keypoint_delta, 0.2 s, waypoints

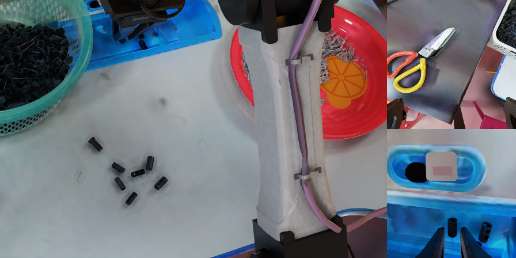R 20 766 653, -18 98 1, 89 16 44, 14. L -329 453 60, -35 88 32, 66 -1 75, 90. Camera 765, 13 83 54, 99 -15 0

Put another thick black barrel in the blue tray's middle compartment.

R504458481502502495509502503 L500500500
